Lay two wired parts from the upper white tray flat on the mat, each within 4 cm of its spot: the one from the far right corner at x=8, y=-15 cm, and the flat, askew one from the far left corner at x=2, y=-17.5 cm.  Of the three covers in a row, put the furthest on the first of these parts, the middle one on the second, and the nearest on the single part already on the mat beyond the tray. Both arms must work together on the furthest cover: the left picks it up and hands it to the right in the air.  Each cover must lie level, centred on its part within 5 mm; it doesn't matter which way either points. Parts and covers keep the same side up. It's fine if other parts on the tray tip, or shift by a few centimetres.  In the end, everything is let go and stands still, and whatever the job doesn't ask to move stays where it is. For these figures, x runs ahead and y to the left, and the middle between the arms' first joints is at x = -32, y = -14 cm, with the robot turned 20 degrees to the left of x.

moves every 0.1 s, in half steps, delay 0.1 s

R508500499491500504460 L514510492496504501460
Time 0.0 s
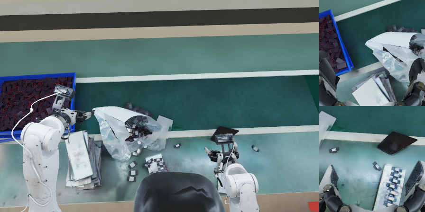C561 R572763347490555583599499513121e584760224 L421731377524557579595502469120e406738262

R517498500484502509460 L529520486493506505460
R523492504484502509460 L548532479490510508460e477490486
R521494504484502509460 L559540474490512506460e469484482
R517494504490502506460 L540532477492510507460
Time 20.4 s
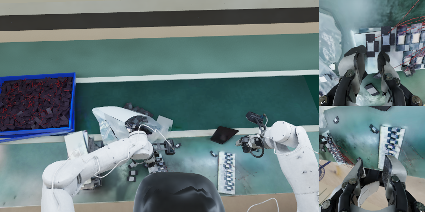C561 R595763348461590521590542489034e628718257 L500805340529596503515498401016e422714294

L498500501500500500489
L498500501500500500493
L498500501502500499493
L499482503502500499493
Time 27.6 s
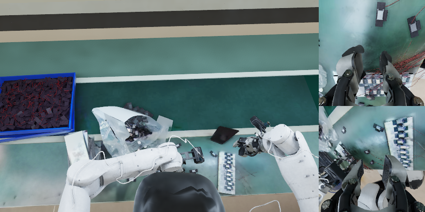C561 R592767345458588524577548457034e630717252 L527798329533594508524501403024e437718296

R496506495495510504500e507488495 L458496502500492496500e450512483
R493506494494516507500e508488493 L443496503502488495500e437514478
R495508493493518505500 L423500507500484496500
R496506495495512504500 L456498503500490496500
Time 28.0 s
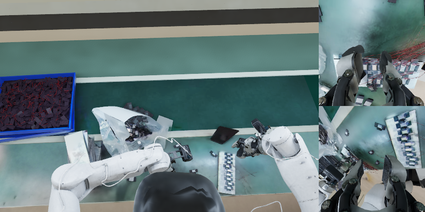C561 R591768343457587525570549448034e631716251 L516798330534593512531501405024e425719292

R494504496495512504500 L457496504500490496500
R494506496493516505500 L444496505501488493500
R491508493492518507500 L422500510502484495500
R491506495495512504500 L452498504501490497500
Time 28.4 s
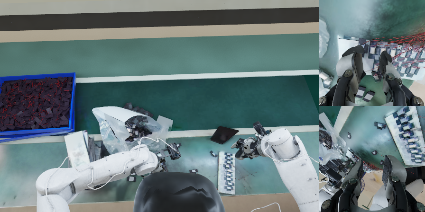C561 R591770342457587525562549438034e631717249 L504798331537592516539500408024e414719288

R491506495495510504500 L454496503501490497500
R490506496494516507500e503498492 L444496505502488495500
R491508495492518507500e508486493 L424500509502484495500
R498508494494510502500 L453498506500490496500
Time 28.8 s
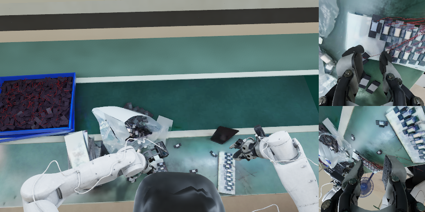C561 R589771341456586526552548430034e631717248 L493798332538590520546500411024e405717282

R497504497495512504500 L454500503501490497500e466502468
R491504495494518507500 L444498505502488495500e458500459
R497508493493518503500 L431502506502486495500
R498506494494510502500 L460500503501490497500
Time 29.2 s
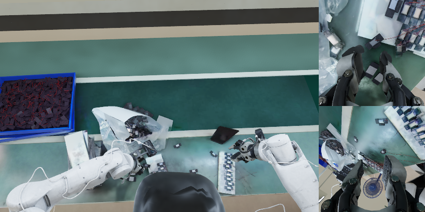C561 R588772340456585528542547423034e633713247 L481798334538589525553500415024e397716275

R498504494494510502500 L470504501501494497500
R496504495495514504500 L471506503500494496500
R496506495495512504500 L463508504499492498500
R496506495495510504500 L472506505501494497500
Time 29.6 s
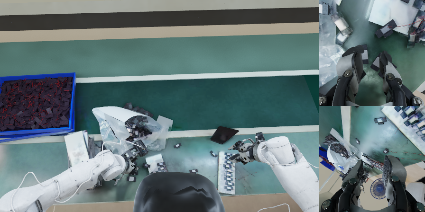C561 R587773339456585529534546418034e634710246 L475800334539588526557499418024e393715271

R498506494496508501500 L478504504
R498506494496508501500 L482506503500496500500
R496506495495510504500 L486504503
R496504495495510504500e504486500 L487506505502496499500
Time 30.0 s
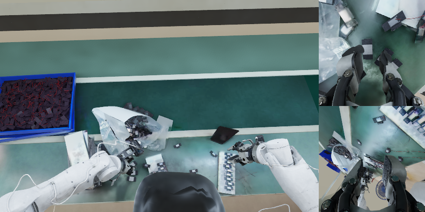C561 R587774338456585530527544414034e635710245 L472801334539588528559499419024e391714269

R496504495495508504500e504482500 L485506506502496499500
R499504496496508501500 L484506504500496500500
R497502499496510501500 L486506503500496500500
L493502503
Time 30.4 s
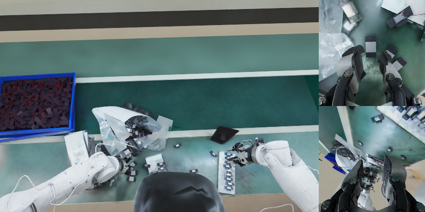C561 R586775337456585530520542411034e635708245 L470802334539587529561499420024e390714268

L494500502
L497498503
L497498503
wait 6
L498510501
L498518501
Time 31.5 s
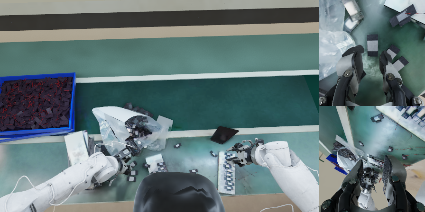C561 R586775337456585530519542411034e635708245 L469802335539587530561500421024e390714268

L501522497
L504520494
L502514495
L503514497
